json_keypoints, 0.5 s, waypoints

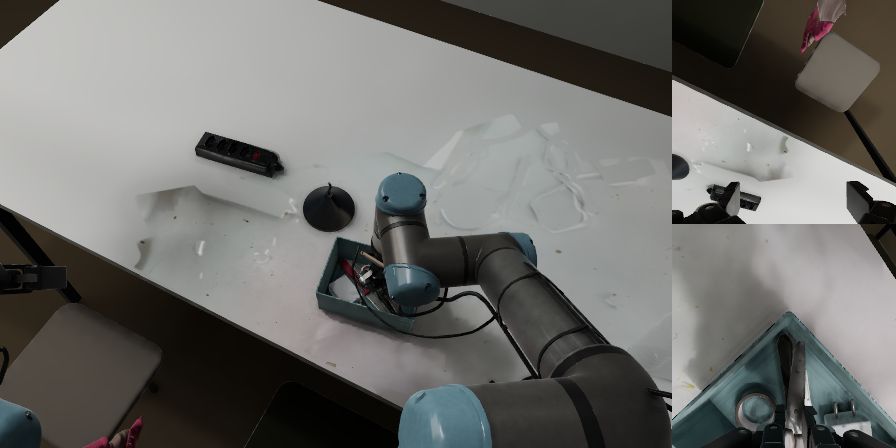R 516 -149 72, 0 1 -100, -43 90 1, 17. L 373 364 414, 47 -1 -88, -1 100 -1, 87. Camera 2 -31 1105, 54 -2 -84, -4 -100 0
{"right": {"points": [516.3, -149.3, 192.4, 524.1, -165.1, 72.3, 508.3, -131.9, 72.5]}, "left": {"points": [317.2, 365.6, 520.2, 373.0, 418.1, 413.4, 373.6, 310.8, 414.8]}}

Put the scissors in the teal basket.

{"right": {"points": [516.1, -149.0, 158.3, 520.4, -158.9, 38.2, 510.6, -138.0, 38.3]}, "left": {"points": [317.0, 365.5, 520.0, 372.9, 418.3, 413.3, 373.6, 310.7, 414.6]}}
